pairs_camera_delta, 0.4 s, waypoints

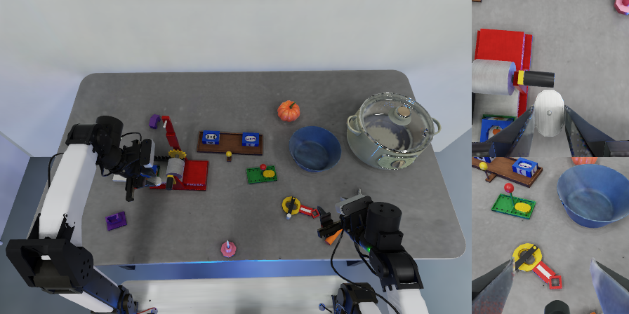R 254 128 764, -27 -33 90, 93 -32 16, 64. L -232 64 797, 40 42 82, 6 88 -47, 25. Camera 914, 0 -47 -88

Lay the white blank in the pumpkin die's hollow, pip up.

R: position x=+0 y=+0 z=+0 rotation rx=+0.0 ry=+0.0 rz=+0.1 grip=+1 | L: position x=-24 y=-14 z=+30 rotation rx=+0.5 ry=+2.8 rz=+2.1 grip=-25
